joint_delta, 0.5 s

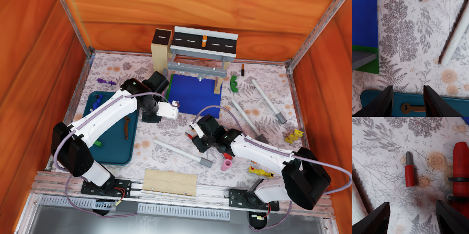R joints 49 81 42 -21 2 2, 231 -65 61, 36 35 -87, 70 -71 1, 49. L joints -35 89 80 -66 1 57, 272 115 170, 19 -17 -97, -98 2 -20, 33. Camera -135 19 940, 47 2 -88, 8 -100 2

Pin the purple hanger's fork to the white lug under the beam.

R505503500514505506501 L573531544575487326501
